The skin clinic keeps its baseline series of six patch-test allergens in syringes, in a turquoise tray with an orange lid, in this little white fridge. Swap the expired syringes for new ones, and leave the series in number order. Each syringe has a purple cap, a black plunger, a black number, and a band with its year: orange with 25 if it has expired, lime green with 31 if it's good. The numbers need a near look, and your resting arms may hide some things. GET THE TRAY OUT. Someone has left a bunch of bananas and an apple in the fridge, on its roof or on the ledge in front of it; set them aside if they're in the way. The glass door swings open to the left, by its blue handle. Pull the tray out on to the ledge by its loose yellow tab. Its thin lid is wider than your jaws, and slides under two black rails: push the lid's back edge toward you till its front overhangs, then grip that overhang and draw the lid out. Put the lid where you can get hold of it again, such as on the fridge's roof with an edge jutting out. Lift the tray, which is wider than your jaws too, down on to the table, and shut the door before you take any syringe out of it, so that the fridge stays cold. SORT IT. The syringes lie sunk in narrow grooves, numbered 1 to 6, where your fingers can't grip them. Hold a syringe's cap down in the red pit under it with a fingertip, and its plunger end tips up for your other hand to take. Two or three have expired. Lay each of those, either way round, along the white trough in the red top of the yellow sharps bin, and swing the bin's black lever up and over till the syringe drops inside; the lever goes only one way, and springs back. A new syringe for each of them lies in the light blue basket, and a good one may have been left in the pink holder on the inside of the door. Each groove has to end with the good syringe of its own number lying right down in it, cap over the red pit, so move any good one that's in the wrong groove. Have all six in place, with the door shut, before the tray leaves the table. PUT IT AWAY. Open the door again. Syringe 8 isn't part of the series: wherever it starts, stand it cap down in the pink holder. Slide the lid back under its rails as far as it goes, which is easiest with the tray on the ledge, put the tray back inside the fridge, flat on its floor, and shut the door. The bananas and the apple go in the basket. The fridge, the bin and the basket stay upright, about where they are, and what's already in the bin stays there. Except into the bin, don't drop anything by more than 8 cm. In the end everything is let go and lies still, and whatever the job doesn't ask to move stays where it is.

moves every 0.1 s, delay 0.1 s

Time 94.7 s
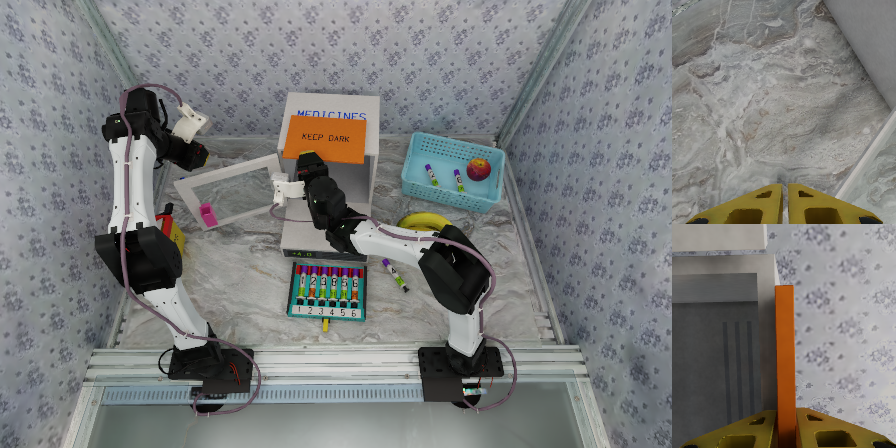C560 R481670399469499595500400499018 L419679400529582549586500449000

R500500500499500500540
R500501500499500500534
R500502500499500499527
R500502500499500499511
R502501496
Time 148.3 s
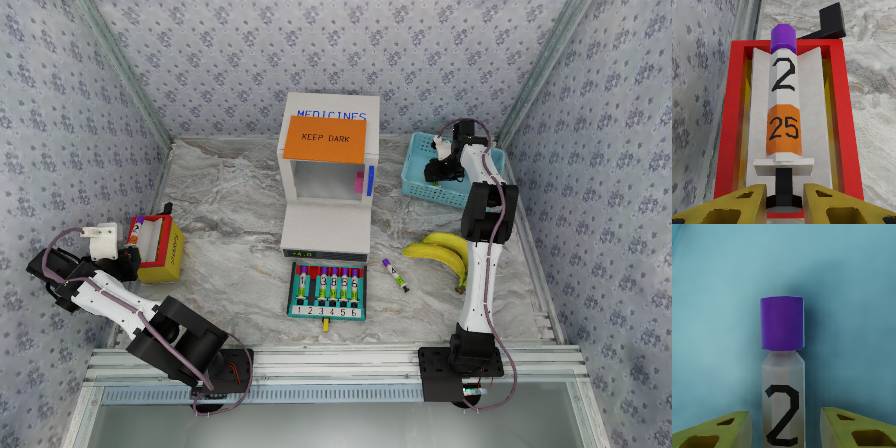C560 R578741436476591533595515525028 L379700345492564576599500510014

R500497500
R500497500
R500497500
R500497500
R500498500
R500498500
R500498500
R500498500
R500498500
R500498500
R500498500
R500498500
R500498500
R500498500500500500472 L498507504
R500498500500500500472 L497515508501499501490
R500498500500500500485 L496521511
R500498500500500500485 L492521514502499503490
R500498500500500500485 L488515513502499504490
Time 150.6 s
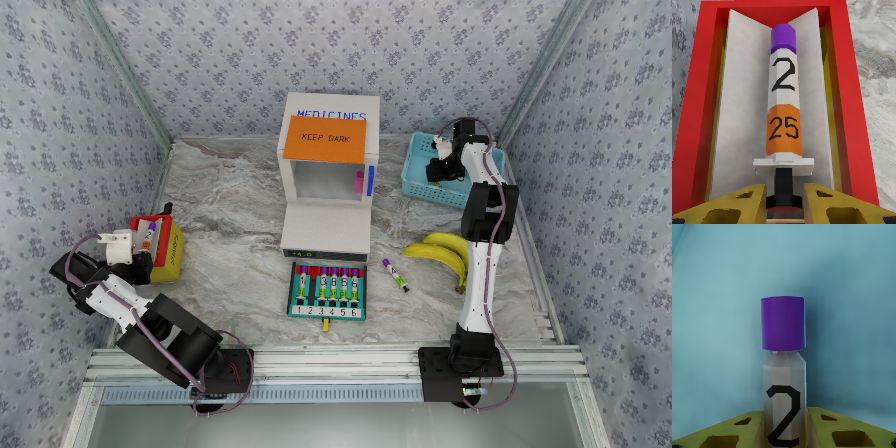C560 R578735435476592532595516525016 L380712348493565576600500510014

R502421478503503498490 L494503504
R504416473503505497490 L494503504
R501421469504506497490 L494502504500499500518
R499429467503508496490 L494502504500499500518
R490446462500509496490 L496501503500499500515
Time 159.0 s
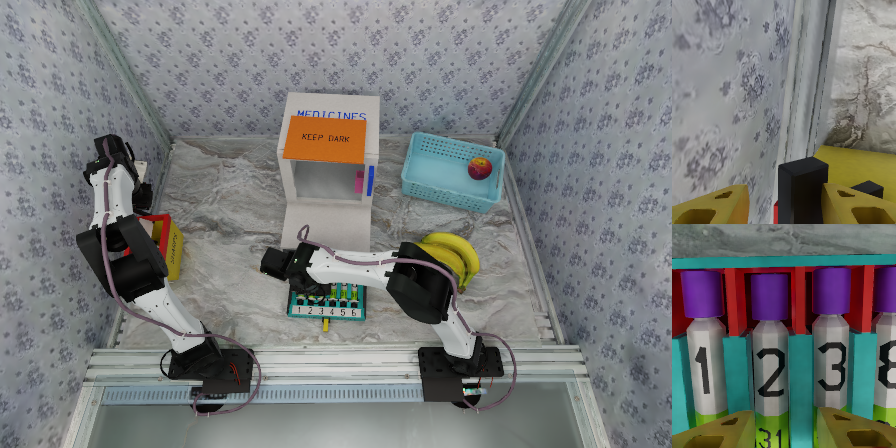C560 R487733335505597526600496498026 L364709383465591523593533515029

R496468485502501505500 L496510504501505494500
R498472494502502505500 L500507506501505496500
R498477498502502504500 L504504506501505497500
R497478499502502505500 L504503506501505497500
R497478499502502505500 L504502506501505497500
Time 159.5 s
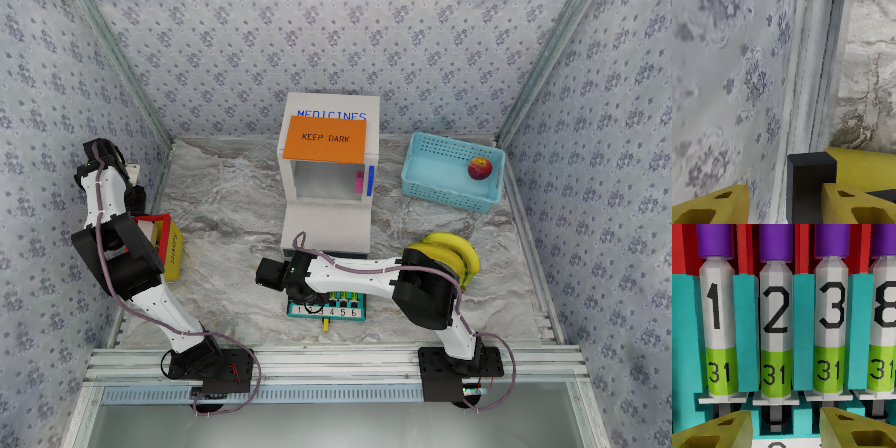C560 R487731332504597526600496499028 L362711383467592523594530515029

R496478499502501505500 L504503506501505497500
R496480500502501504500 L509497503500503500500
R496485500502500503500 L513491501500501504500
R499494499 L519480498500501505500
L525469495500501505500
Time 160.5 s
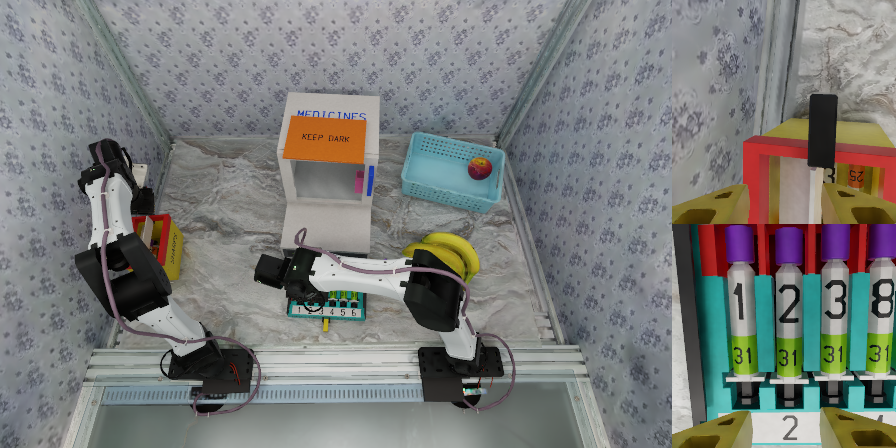C560 R486725331500596527600501497028 L377702367474591532595519523029

R502503501 L523486460524487485500
R502502501 L518487477521490489500
R502502501 L515490484518493492500
R501503500 L509491496514496495500
R501503500 L506492502510498497500
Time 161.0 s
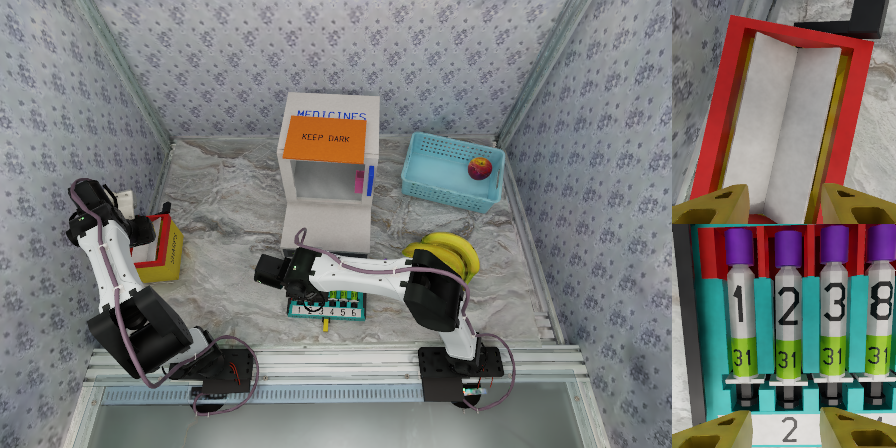C560 R486725332500596528600501497028 L382700355480588543593504536029

R501503500 L504492506508499499500
R501502500 L503493506507499500500
L502493506507498500500
L502493506507498500500
L502493504506499501500
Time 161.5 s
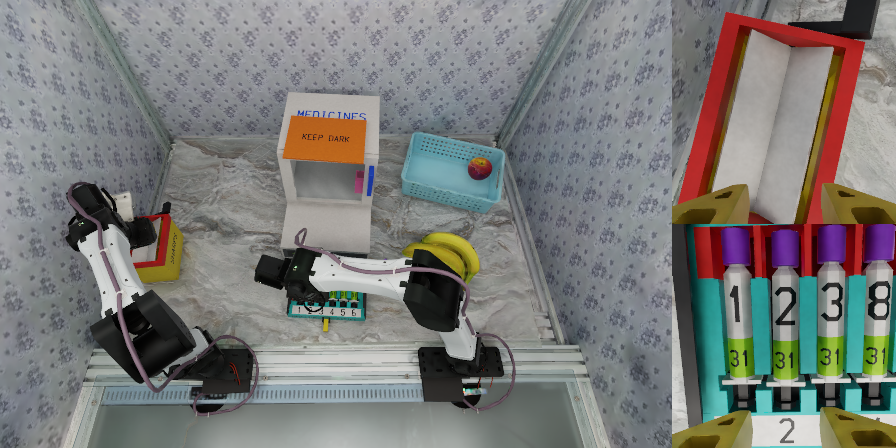C560 R486725331500596528600500497028 L382700356481587546593501537029

L502494503504500501500
L501497502
hold
hold
hold
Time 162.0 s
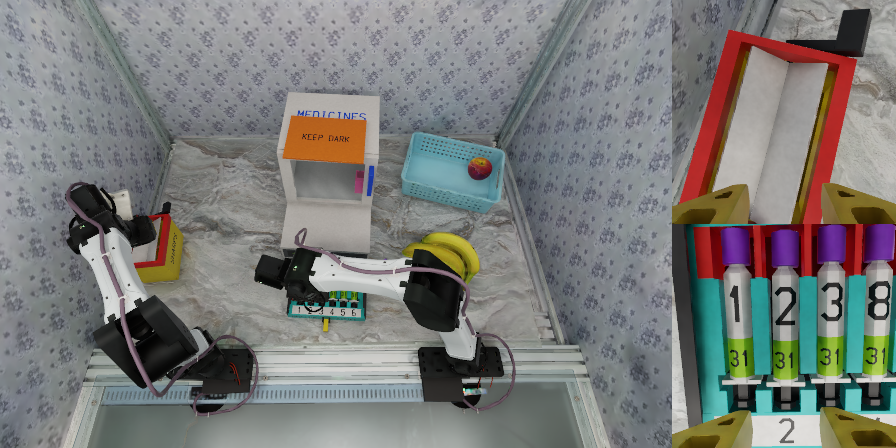C560 R486725331500596528600500497028 L382698357480584550593500537029

hold
R497500513496498499494 L517505493501501500500
R493498526492496498494 L534509487
R491496540489496500488 L555512478503501499500
R492496550486496502492 L563509474504500500500
R516498538484497501490 L563512470504498501500
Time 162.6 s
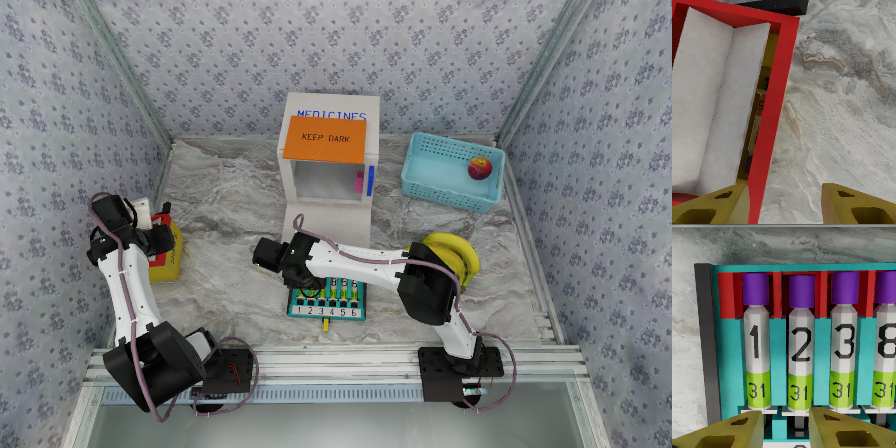C560 R484723343499597524600501497014 L400702352485583554595496531029

R535499523483496500493 L560514469503495502500
R544504507484496500489 L558517468502494502500
R544504500486497502494 L556518467501493502500
R527506497490498504500 L554519467501489500500
R510511498494498507500 L551517469503486499500
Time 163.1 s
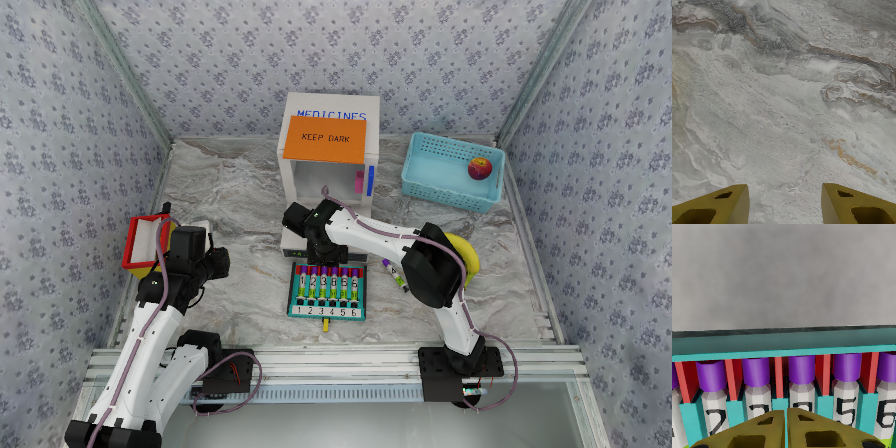C560 R502727351506599508600494496000 L436706343499577563599491513029

R496514499497497507500 L548519472504487502500
R492515499497498507500 L546520476505489506500
R488506501499498507500 L547520482507492508500
R489502502499499507500 L552517488510494506500
R491500501498499506500 L559512495513496502500
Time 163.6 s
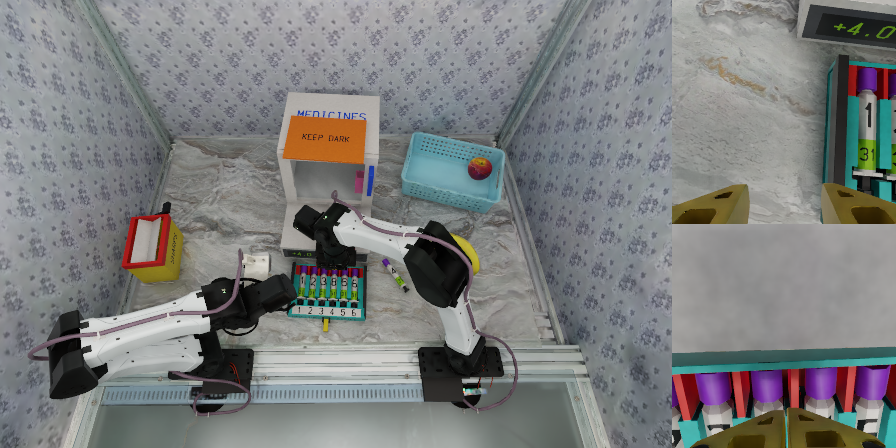C560 R503732351505600507600496497000 L464720329498581558600499505029

R492500500498499505500 L571507500515499498500
R492499499498499505500 L570506502514501497500
R493500499497499505500 L566507503513502498500
R494499499498499504500 L554506504512502499500
R496499500498499503500 L546505504512502501500
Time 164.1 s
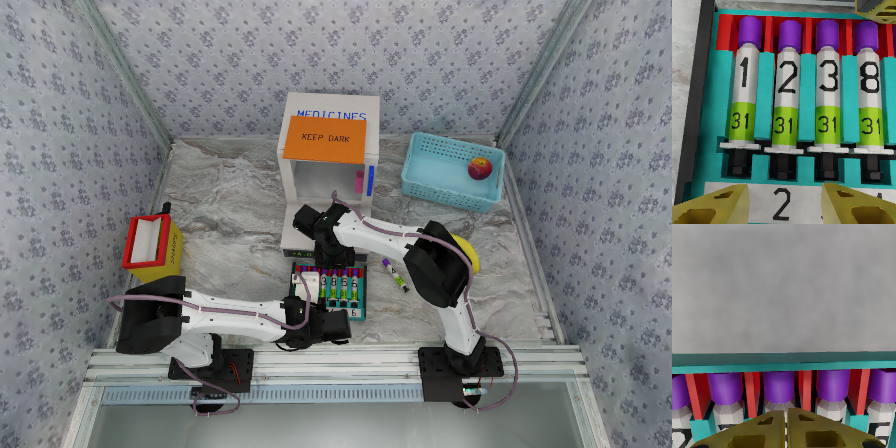C560 R501732351502600506600498498000 L491728325502577563600497500029

R498499501 L534502505511501501500
L526500505510501502500
L513496507510500503500
L505494508509500504500
L500493509509499504500
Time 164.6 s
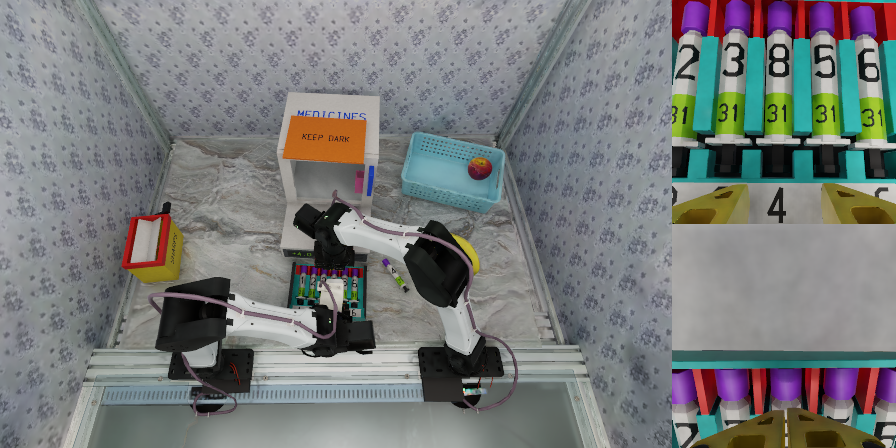C560 R501732351500600505600500499000 L502731324505575565600495498029

L499493509508499504500
L498493509508499505500
L498493509508499505500
L497494507507499505500
L494496505506500505500
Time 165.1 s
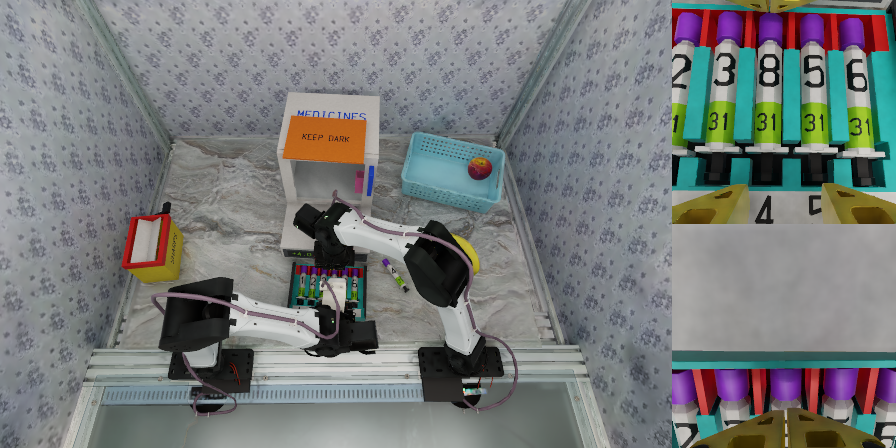C560 R501732351500600505600500499000 L503730326505573568600495499029

L493497503504500505500
L493499502502500504500
L495500501
L498501500
hold
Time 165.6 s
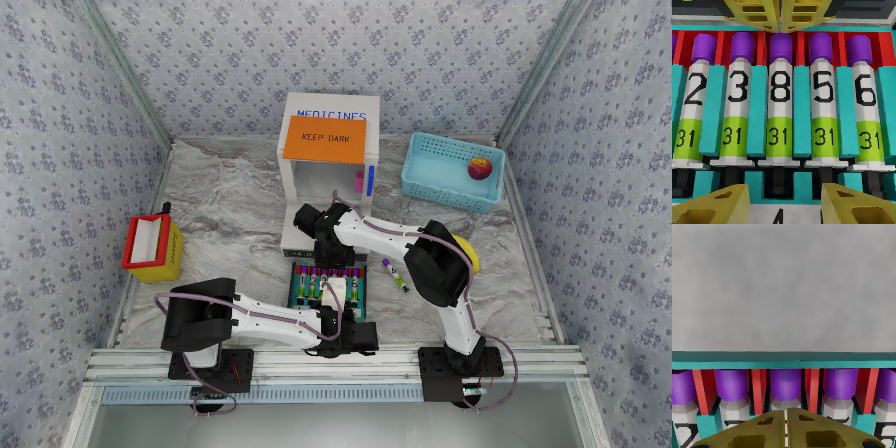C560 R501732351500600505600500499000 L501729327501570571600500499029

hold
hold
hold
hold
hold
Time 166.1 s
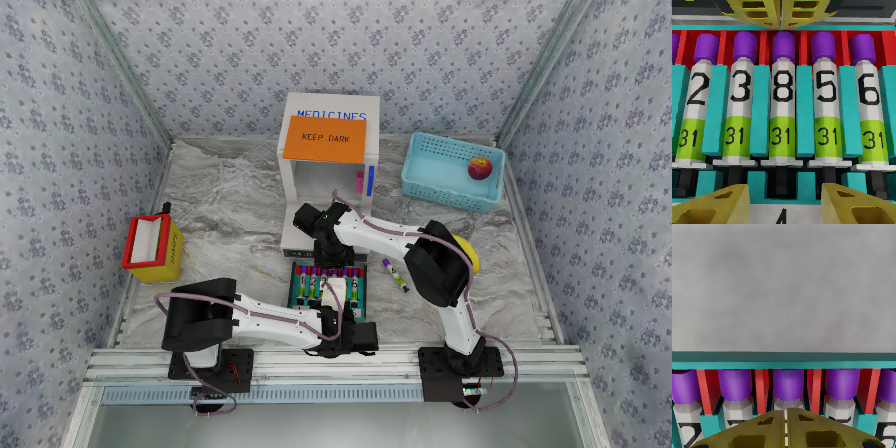C560 R501732351500600505600500499000 L501729327501570571600500499029

hold
R500505500 L500505499
R500508501501501501500 L501511498500501499500
R501511501500501500500 L499515498
R502514500 L498517497
R505514498 L498514498
R506514496 L500510498
R506514495498501497500 L502508501
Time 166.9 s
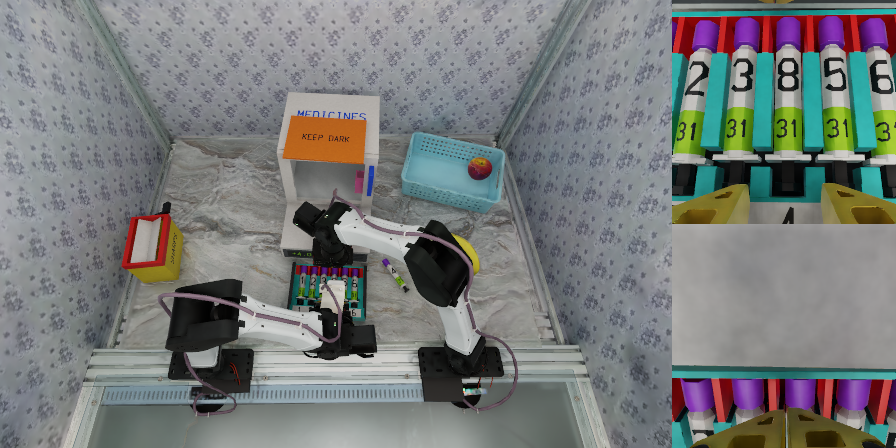C560 R499732352497600507600503498000 L501733326501570571600501498029

R507513495498501497500 L502508503
R506515495498501498500 L501510505
R505518495 L499510506
R505518496 L498511507
R503517498 L497511509
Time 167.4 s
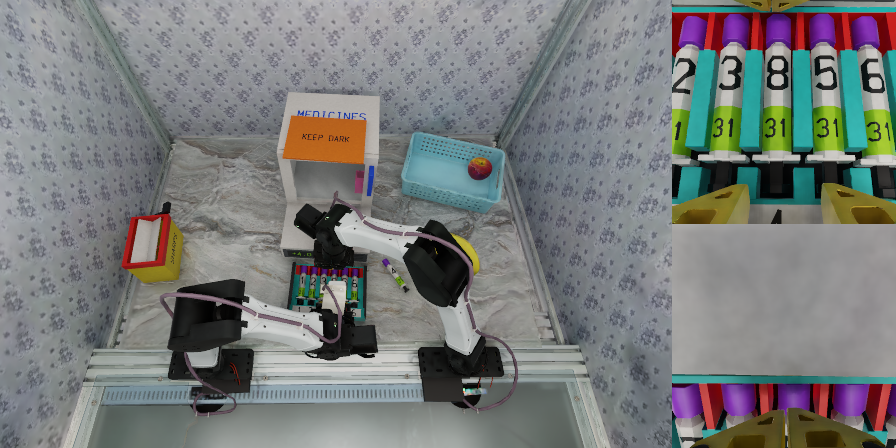C560 R500734352498600506600502498000 L502734327502570571600499498029

R504518497 L498509507
R504519496498501497500 L498508505
R505517496498501497500 L499506503
R505515496498501497500 L498506503
R504513496498501497500 L498506503
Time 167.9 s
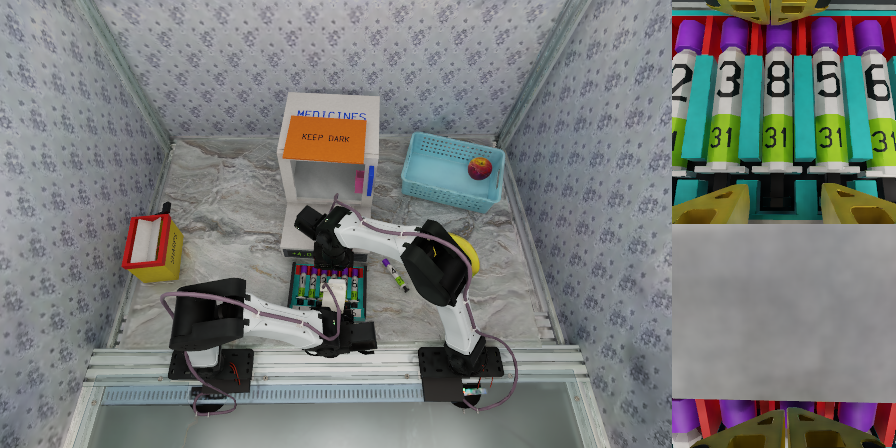C560 R500736352498600507600503498000 L502734328503570571600499498029

R504512496498500498500 L497506503
R504512496498501497500 L498505502
R504510496 L500503501
R503507497 L501502499
R502503498
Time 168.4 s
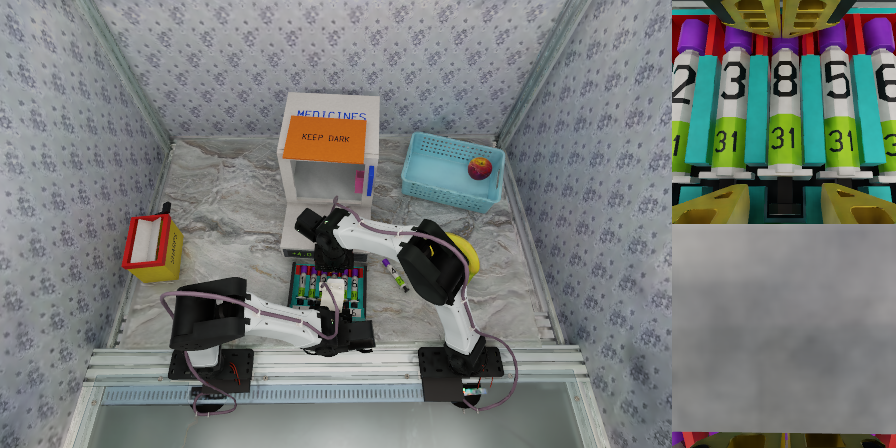C560 R501738351499600505600501498000 L501736329503570571600499497029

R501502499
hold
hold
hold
hold
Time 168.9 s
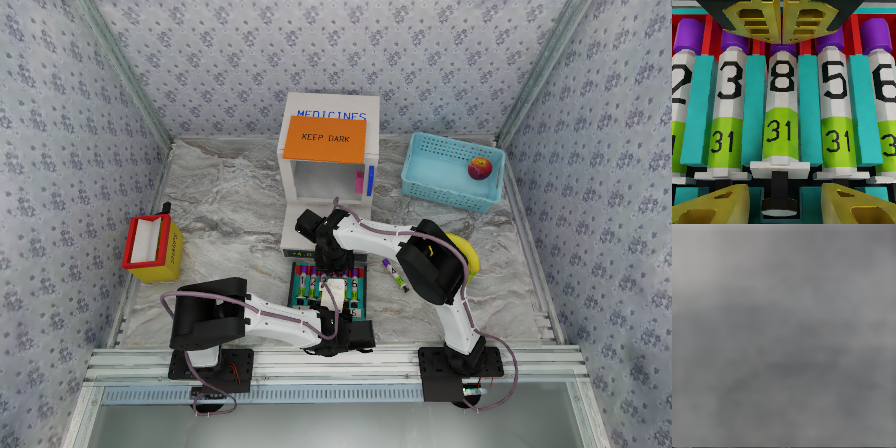C560 R501739351500600505600500497000 L501736329503570571600499497029

hold
L500500499499500501472
L500500499499500501472
L500500500500500501488
L500500500500500501488
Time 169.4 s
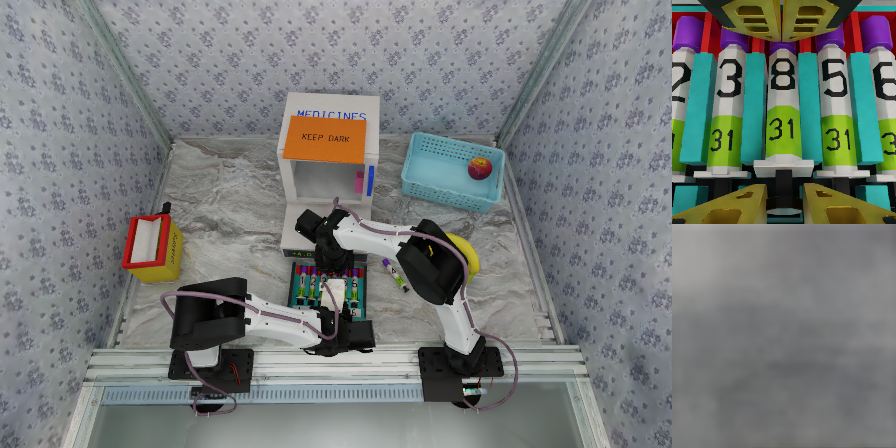C560 R501739351500600505600500497000 L501736329503570571600499497013

R503486500 L500500500500500501488
R504473500499499499500
R507461507502496500514
R508449514505492501506
R522449528515482505506 L498488500
R536449539523473508500 L496476500499500502490
R554462528529468509512 L494459499499500503490
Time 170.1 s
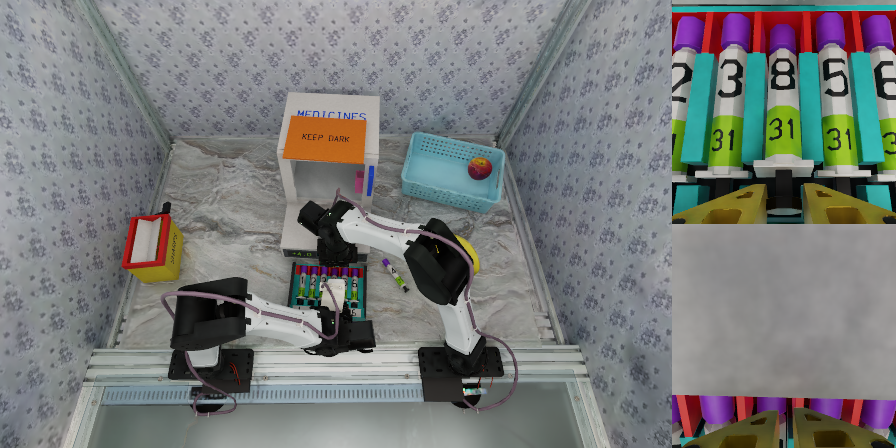C560 R510729356497599512599502510010 L501735328501571570600502497013

R559477517532467509509 L493443500500500503490
R555491503532466508511 L495429502501500499490
R545495500532466508507 L498423503502500496490
R532493505530471509508 L483436515504502498490
R525491506527476510505 L467451526506504501490
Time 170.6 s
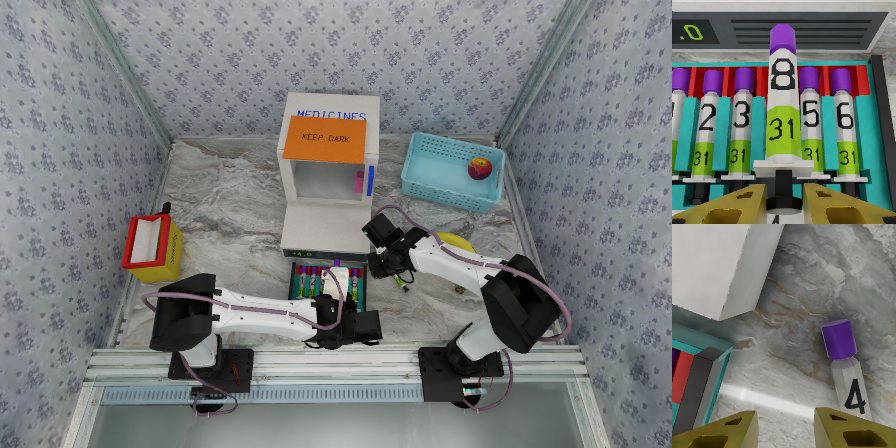C560 R537733351486594530592501539025 L503714329504571570600498497013

R514487509523481510505 L458469544509503502490
R508487508519484509500 L462482554512503500490
R496484511515487508500 L490490563514503497490
R490483512512489507500 L516490568515505494490
R487483512510492506500 L535488564515505491490
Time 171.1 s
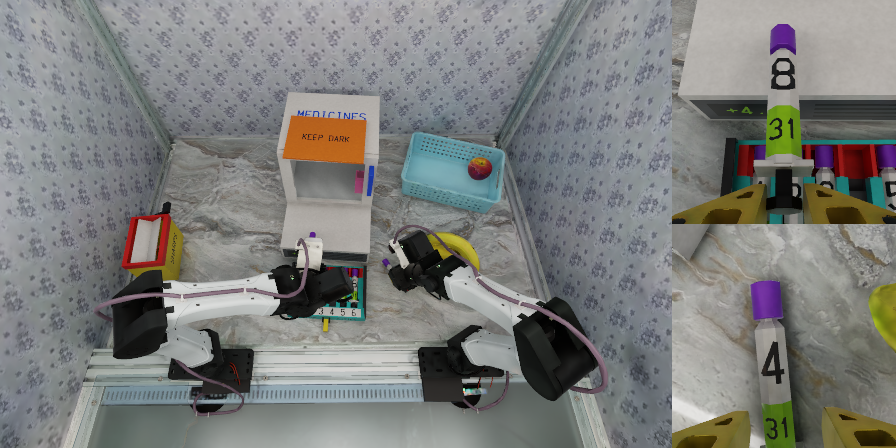C560 R546734350478589541586499550029 L488712351498566576600505499013

R488484510509494506500 L540492558514504491490
R489485509508495506500 L537497543512504491490
R490485508507495506500 L533497533511503489490
R491487507506496505500 L525500521509502489490
R494491505504498503500 L518505514508502490490
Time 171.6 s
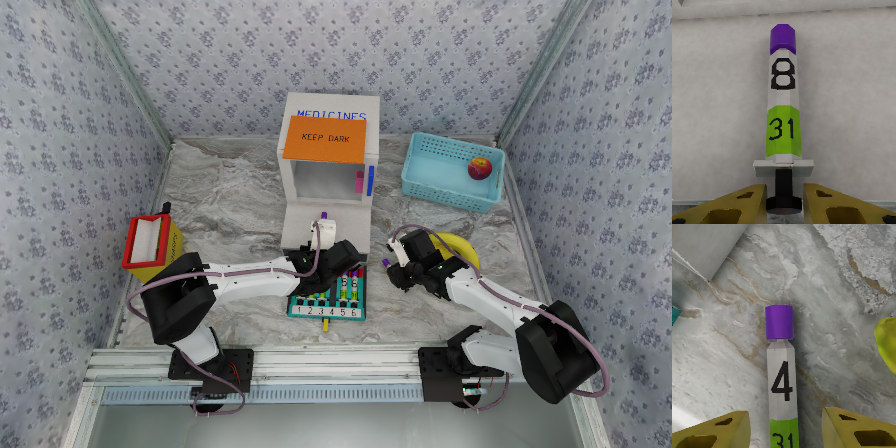C560 R543732352473585544584499554029 L494719363499561579600506496013

R497496503 L512508509506501491490
R499498502 L508510506505501493490
L508505506505500493490
L507504505504500494490
L504506503503500495490
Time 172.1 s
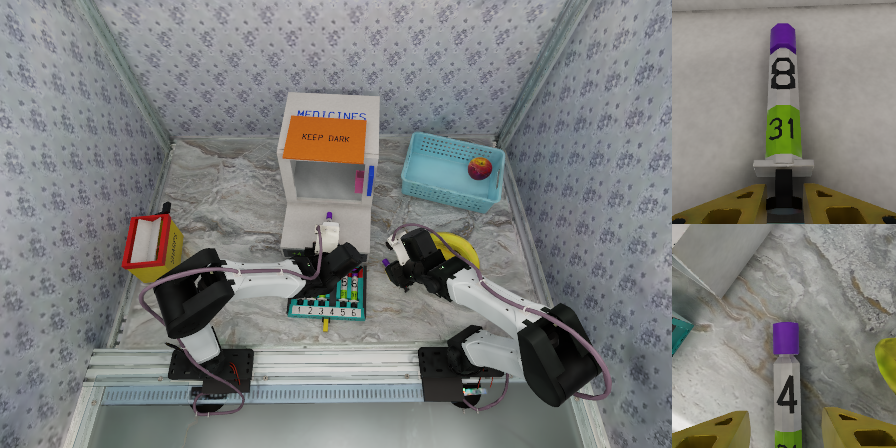C560 R543731352471584545584500554029 L496723365502558581600502496013

L502508501502501496490
L501507500501501497490
L500507500
L500506499
L500506499
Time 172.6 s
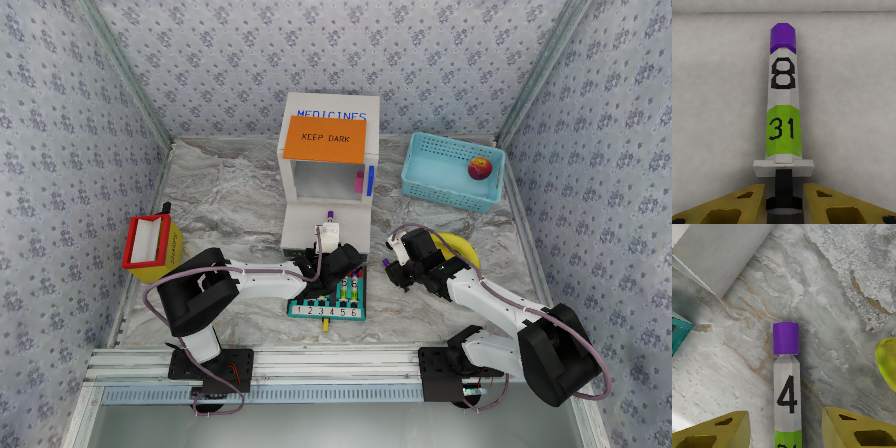C560 R543731352471584545584500554029 L497724366503557582600500497013

L500506499
L500506499
L500505499
L499505499
L500504498
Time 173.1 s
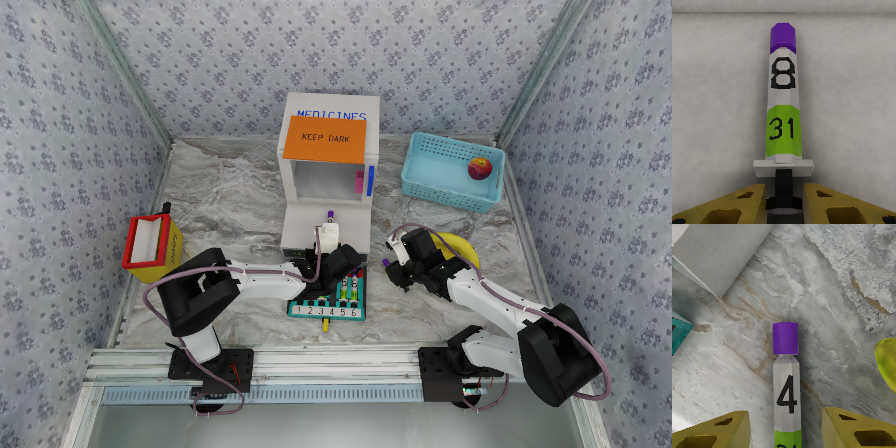C560 R543731352471584545584500554029 L497724366504556583600499496013

L499504498
L499503499
L499503499
L499503499
L499502499
L499502499
L499502499
L499502499
hold
R498508503501499500500 L500501499499500500518
R497517506 L500501499499500500518
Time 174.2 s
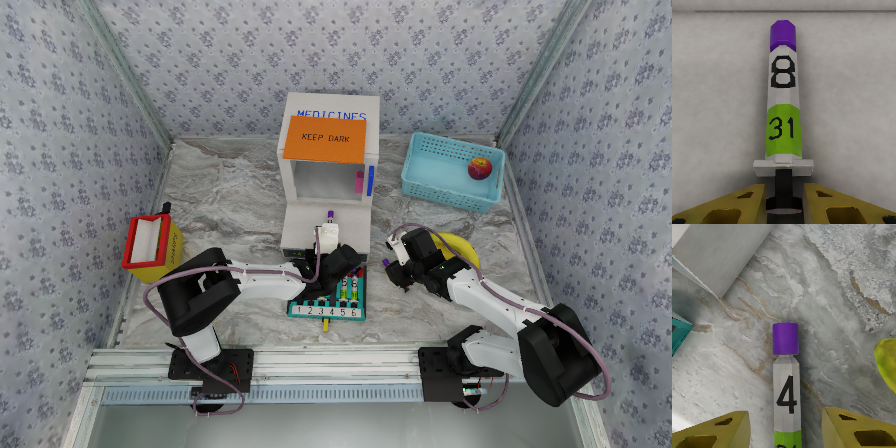C560 R543731353471584545584500554029 L497725365505557582600499495015

R497522506 L500499499500500500515
R500527502 L498498500
R502525497 L495484499501499502500
R503524494 L492471498499499503500
R503521493 L474467493493501505495
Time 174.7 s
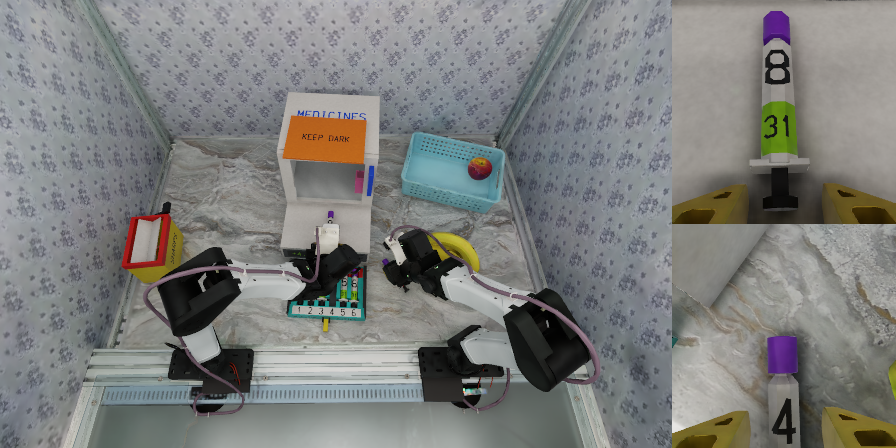C560 R542736355471584546584499554029 L497726365505559580600500494030

R503520493 L458463489487504504495
R504520492 L441463487484505502490
R504520491 L431468484482507502493
R504518491 L426478480480510504489
R504515492 L427483477479512505492
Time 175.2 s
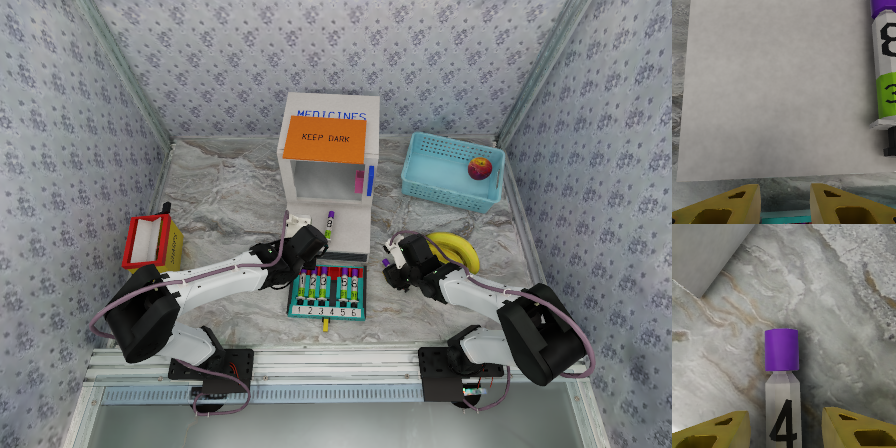C560 R542740354470583547584499554029 L473718360505579562600501491016

R503512493 L434484478480513504492
R503512492497499499500 L440484479482513504500
R504513492497499498500 L452483484487512502500
R504513491497499498500 L461477491492510501500
R504511492497499499500 L474472499498508500494
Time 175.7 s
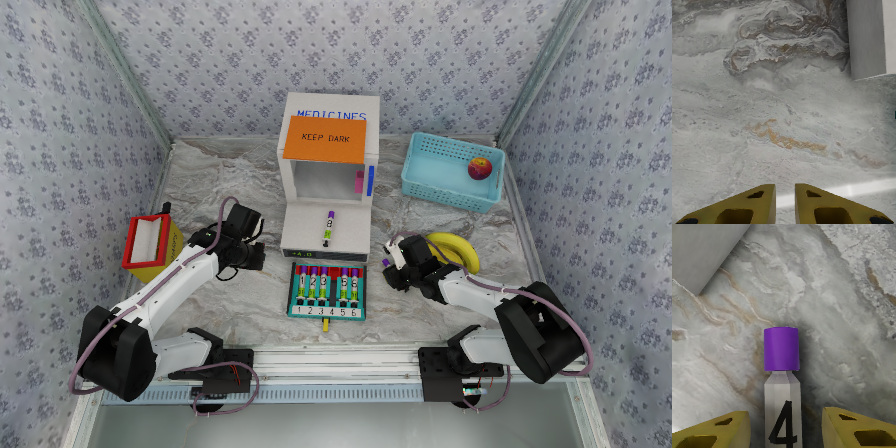C560 R542741354471583547584499554029 L445720350505594533599500486006

R502506495 L480471504502507500494
R500502498 L490474507505506500500
L495477508507504501500
L500478510509504501500
L500477512510502501500
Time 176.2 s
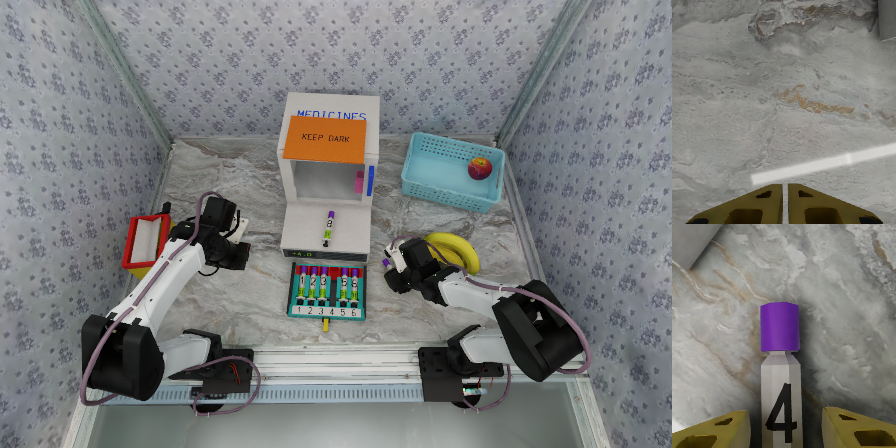C560 R543743353471584545584500555029 L440718348508596526598497481000

L500477514511501501500
L499477515511501502500
L499479513510500502500
L498485510507500502500
L498494505504500502500
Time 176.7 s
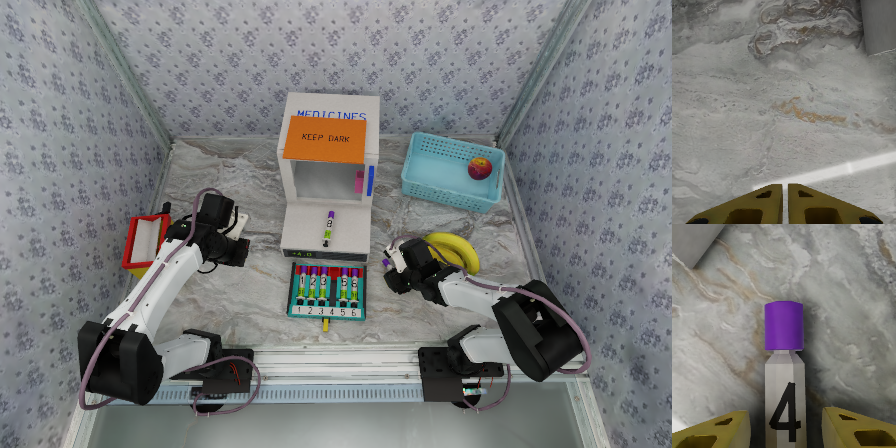C560 R543743352470584545584500555029 L441713351509594533598497480000

L497499502
L498500501
L498500501
hold
hold
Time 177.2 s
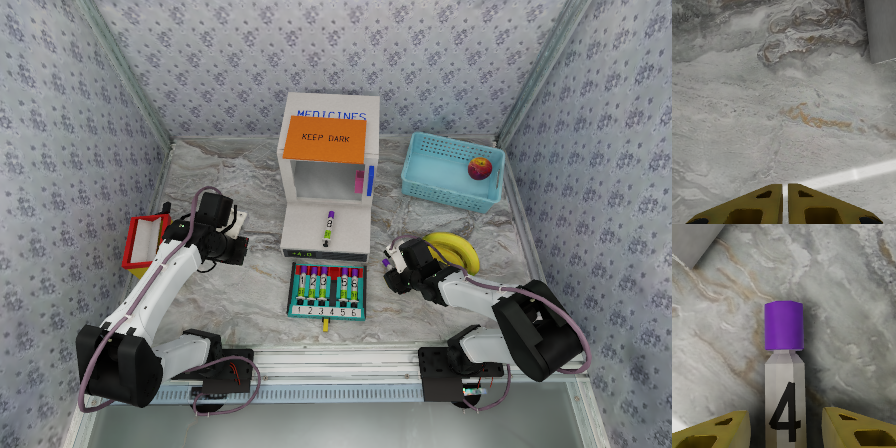C560 R543743352470584545584500555029 L440712351507594534598499480000

hold
hold
R500500500500500499470
R500500500500500499470
R500500500500500499486
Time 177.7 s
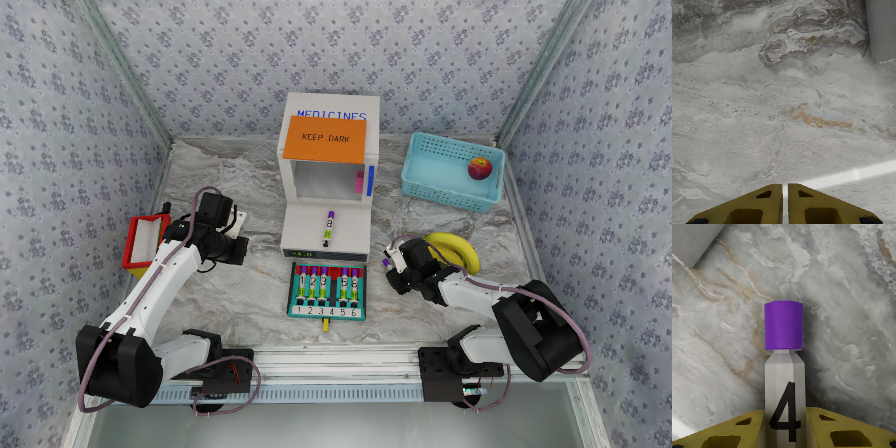C560 R543743352470584545584500555015 L440712351507594534598500480000

R500500500500500500486
R500500500500500499486
hold
R501487499
R503474497499500499490
R505462486497506498490
R505453479497511499490
R491458471496522500490
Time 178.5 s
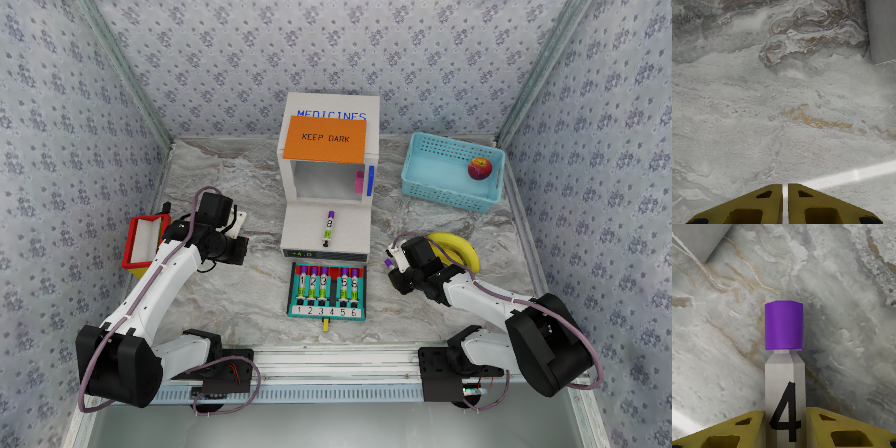C560 R543734349471585545584500554015 L440712351507594534598500480000

R481469464494532500490
R465477468492536499490
R458476479494539498490
R450474496497539497490
R446473504499536497490
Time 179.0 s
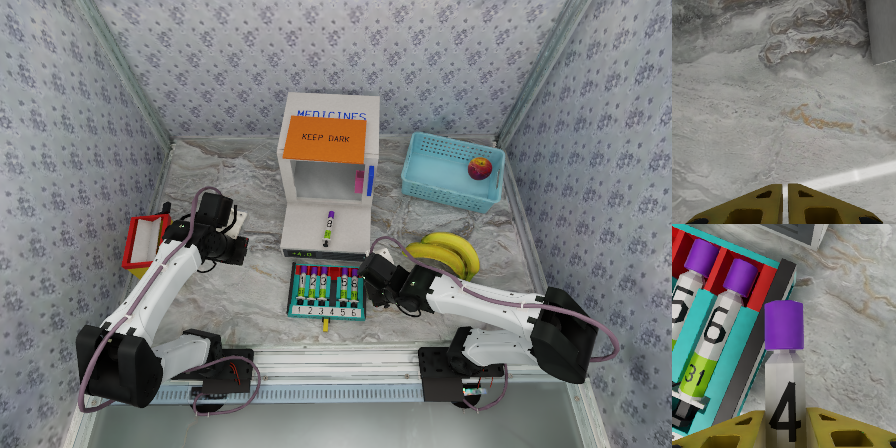C560 R523725335484590540595502532015 L440712351507594534598500480000

R447476514501532499490
R451480519502529499490
R466494518502523498490
R479506514502517496490
R495517507502511495490
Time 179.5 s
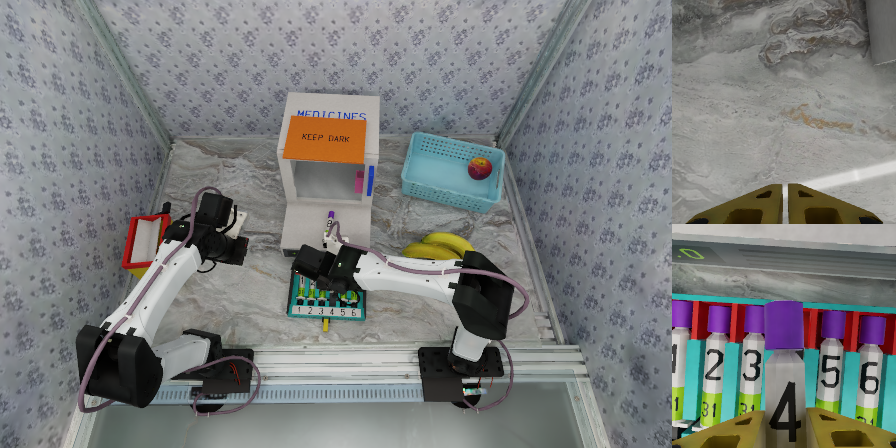C560 R499723341495591541600504502015 L440712351507594534598500480000

R502521504502507496490
R503517503503505497490
R505517502504504497490
R505513502504503497490
R505509502504503497490
